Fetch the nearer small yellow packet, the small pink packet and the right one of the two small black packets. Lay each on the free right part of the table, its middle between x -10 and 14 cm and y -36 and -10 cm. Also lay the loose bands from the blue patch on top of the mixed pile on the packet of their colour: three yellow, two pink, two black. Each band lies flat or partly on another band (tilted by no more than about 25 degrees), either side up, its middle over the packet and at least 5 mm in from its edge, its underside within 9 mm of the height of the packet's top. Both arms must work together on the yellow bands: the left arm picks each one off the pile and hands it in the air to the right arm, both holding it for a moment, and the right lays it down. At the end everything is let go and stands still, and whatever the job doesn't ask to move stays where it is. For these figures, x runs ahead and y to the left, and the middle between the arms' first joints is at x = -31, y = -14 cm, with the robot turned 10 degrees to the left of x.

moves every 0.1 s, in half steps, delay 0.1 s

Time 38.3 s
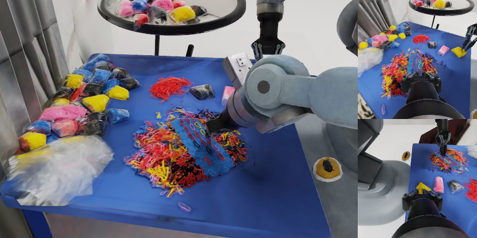C540 R557634454496582443400500507015e601519557 L515633398474582551590501544014e600547305

hold
R500482500 L495502510
R498464498 L488506523
R476462472 L488510525
R454470445 L491512521
R439478428 L495514510
R435486428 L496512506
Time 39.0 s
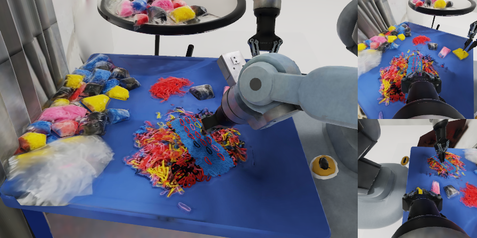C540 R551628445497582443400501507016e597522555 L513635402474582552590501544014e598549307

R440492438 L498510502e488494497
R446494448e461546465 L498506502e487490493
R462496467e474532474 L500504498
R476498476
R491500491 L502502498500498500490
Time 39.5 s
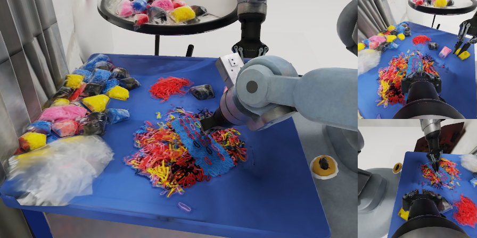C540 R539627433496582443400500507016e588531549 L512636403474582552590501544014e596549307

R496498496 L502502498500498500490
L502502500500500498494e492490495
Le490490495
hold
hold
